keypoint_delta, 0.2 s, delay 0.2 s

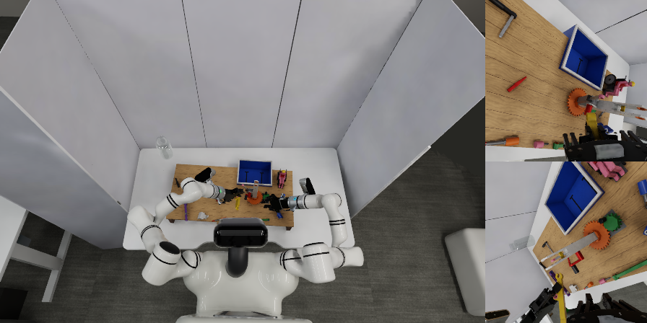R 130 1247 469, -74 64 19, 45 69 -56, 22. L -1 1265 515, 55 80 23, 75 -60 28, 14. Camera 1510, 2 87 48, 100 -2 0

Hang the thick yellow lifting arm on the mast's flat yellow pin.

R518511486476443504453442504 L538475485505498488532482487
